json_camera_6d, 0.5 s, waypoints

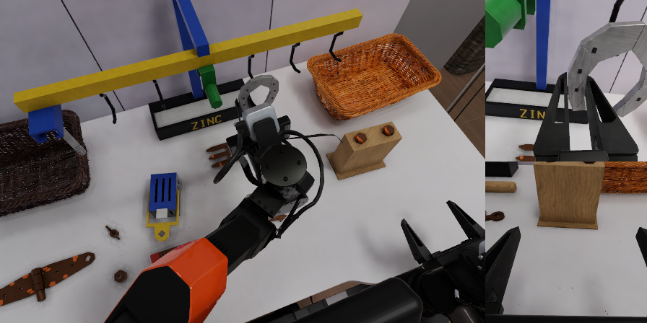R 345 100 561, -34 -80 49, 94 -31 15, 97. L 2 -102 530, -34 -84 43, 93 -36 4, 14. Camera 655, 0 -46 -89
{"right": {"position": [0.345, 0.100, 0.561], "rotation": [-0.029, -0.510, -0.860, 0.938, -0.311, 0.152], "gripper": 0.097}, "left": {"position": [0.002, -0.102, 0.530], "rotation": [-0.121, -0.411, -0.903, 0.931, -0.363, 0.041], "gripper": 0.014}}

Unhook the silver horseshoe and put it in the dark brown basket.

{"right": {"position": [0.345, 0.100, 0.561], "rotation": [-0.029, -0.510, -0.860, 0.938, -0.311, 0.152], "gripper": 0.097}, "left": {"position": [0.009, -0.090, 0.520], "rotation": [-0.128, -0.402, -0.907, 0.931, -0.364, 0.030], "gripper": 0.000}}
